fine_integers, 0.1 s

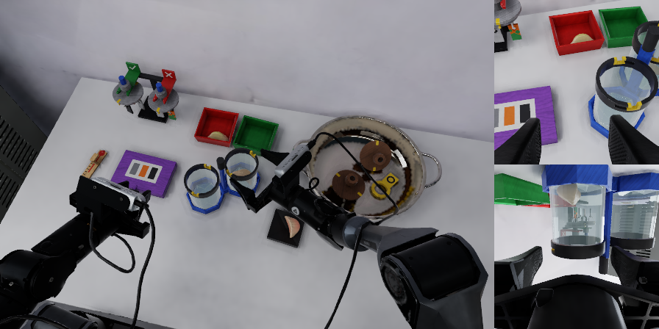R 384 57 102, 50 85 -18, -86 51 1, 93. L 241 244 199, 82 -18 -55, -22 -98 -1, 39. Camera 22 -10 796, 47 10 -88, 20 -98 0
38449,5710,10184,-8904,15760,7569,9282,24147,24421,19894,26582,-3027,14428,3913

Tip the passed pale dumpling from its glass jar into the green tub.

38432,6010,10432,-8849,15646,7713,9365,24143,24423,19916,26580,-3035,14440,4004
